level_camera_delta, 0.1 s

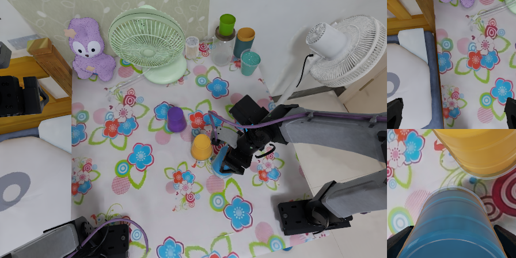R 102 661 195, -44 88 -19, 36 37 86, 68. L -358 391 245, -8 87 48, 99 2 13, 90. Camera 715, 0 91 42, 100 0 0

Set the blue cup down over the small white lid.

R499503489507502497497 L500500500
